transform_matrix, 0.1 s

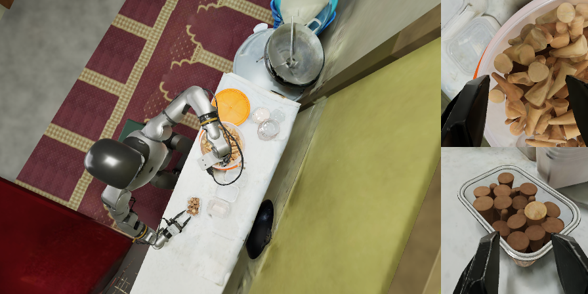R 254 -172 51, 28 85 -44, 95 -32 0, 36. L 258 155 218, 11 -22 -97, -85 49 -21, 51. Camera 249 171 1035, -2 4 -100, 86 50 0
right matrix: 0.137 0.949 0.284 0.254 0.416 -0.316 0.853 -0.172 0.899 0.001 -0.438 0.051; gripper: 0.036
left matrix: -0.518 -0.848 0.109 0.258 -0.845 0.487 -0.222 0.155 0.135 -0.207 -0.969 0.218; gripper: 0.051

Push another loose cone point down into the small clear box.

right matrix: 0.137 0.949 0.285 0.254 0.416 -0.316 0.853 -0.172 0.899 0.002 -0.438 0.051; gripper: 0.035
left matrix: -0.523 -0.846 0.100 0.258 -0.843 0.496 -0.210 0.166 0.128 -0.194 -0.973 0.215; gripper: 0.052
